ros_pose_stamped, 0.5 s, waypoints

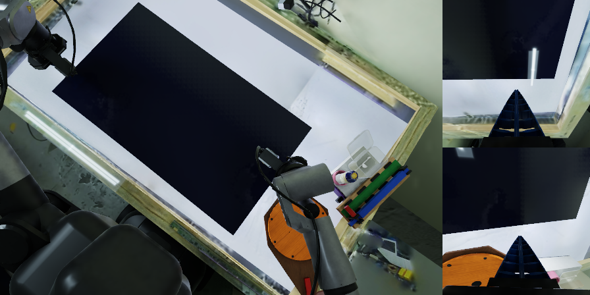R 478 -201 39, 26 1 -97, 97 -2 26, 0. L 319 616 39, 2 2 -100, -100 2 -2, 0. Camera 249 -66 927, 18 9 -98, 60 -80 4
right_pose: {position: {x: 0.4779, y: -0.2014, z: 0.0395}, orientation: {x: 0.708, y: 0.694, z: 0.097, w: 0.087}}
right_gripper: {position: 0.0000}
left_pose: {position: {x: 0.3195, y: 0.6160, z: 0.0394}, orientation: {x: -0.701, y: 0.713, z: 0.001, w: 0.016}}
left_gripper: {position: 0.0000}

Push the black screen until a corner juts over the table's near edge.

right_pose: {position: {x: 0.4814, y: -0.1982, z: 0.0358}, orientation: {x: 0.706, y: 0.695, z: 0.093, w: 0.094}}
left_pose: {position: {x: 0.3194, y: 0.6157, z: 0.0370}, orientation: {x: -0.702, y: 0.712, z: 0.002, w: 0.016}}
